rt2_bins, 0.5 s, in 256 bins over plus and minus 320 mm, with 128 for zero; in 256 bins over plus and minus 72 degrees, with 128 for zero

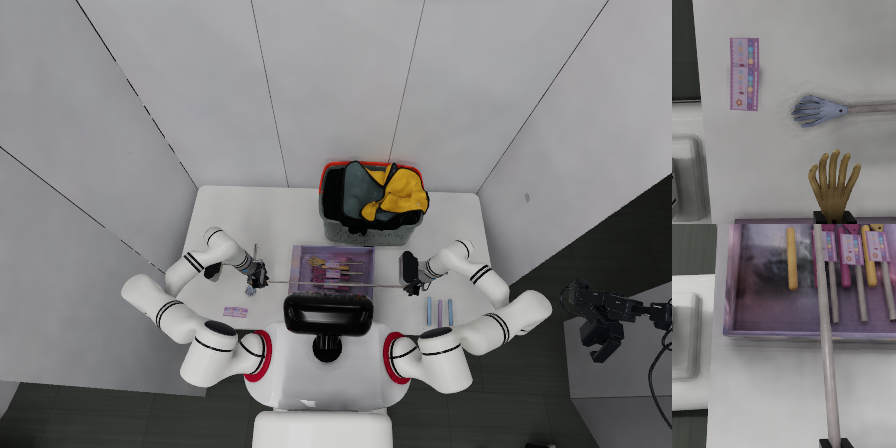R 273 -255 112, 0 24 -97, 100 -2 0, 8. L 280 230 117, -1 -21 -98, 100 -2 0, 15. Camera -104 -16 1292, 46 1 -89, 2 -100 0

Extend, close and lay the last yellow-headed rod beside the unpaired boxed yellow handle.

0 128 143 128 128 128 128 255 128 113 128 128 128 128 255
